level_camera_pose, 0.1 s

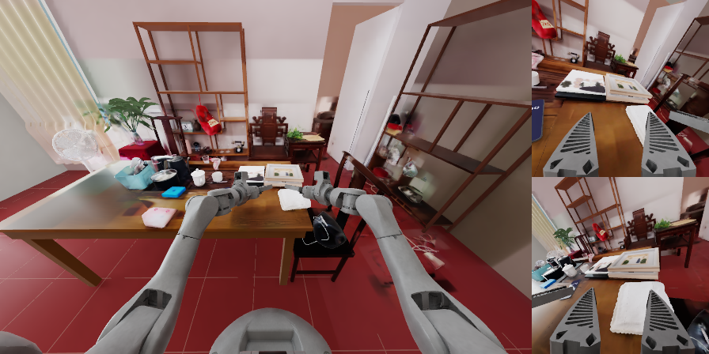R 167 492 654, -38 45 81, 91 31 26, 118. L -30 492 653, 37 45 81, 92 -31 -25, 119. Base. Camera 632, 0 54 84, 100 0 0
R542623414462545581591531526118 L493623413537545581592469475119 B500500500

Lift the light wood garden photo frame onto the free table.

L492623413 B509498499
